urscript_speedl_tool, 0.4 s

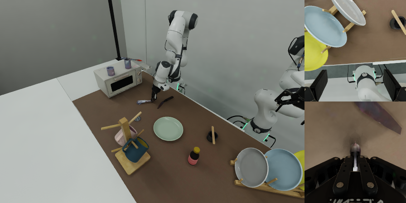R 1 768 876, -27 96 -2, 5 -1 -100, 7. L 581 436 393, 0 100 0, -59 0 80, 87. Camera 787, 0 66 75, 100 0 0

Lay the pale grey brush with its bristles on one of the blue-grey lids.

speedl(in_tool([0.001, 0.000, -0.001, 0.00, 0.00, 0.00]), a=5) # right
rq_move(254) # right
speedl(in_tool([0.000, 0.000, 0.000, 0.00, 0.00, 0.00]), a=5) # left
rq_move(2) # left
